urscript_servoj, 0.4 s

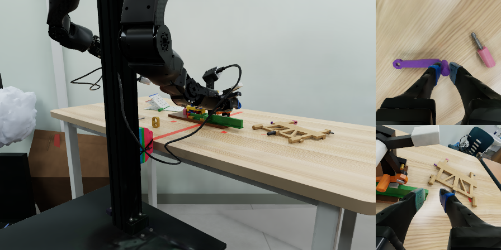R joints -15 4 -17 75 -8 -30 7, 301 -160 86, 93 -23 -29, -12 -93 35, 21. L joints -11 -50 34 73 -34 -36 43, 250 258 36, 16 -19 -97, -75 -66 1, 12. Camera -400 -547 230, 75 61 -25, 63 -77 0
servoj([-0.2640, 0.0741, -0.2929, 1.3167, -0.1334, -0.5312, 0.1204]) # right
rq_move(198) # right
servoj([-0.2005, -0.8720, 0.5927, 1.2699, -0.5959, -0.6289, 0.7496]) # left
rq_move(222) # left

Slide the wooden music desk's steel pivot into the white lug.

rq_move(201) # right
servoj([-0.2733, -0.8972, 0.6852, 1.2027, -0.5675, -0.6730, 0.6613]) # left
rq_move(255) # left
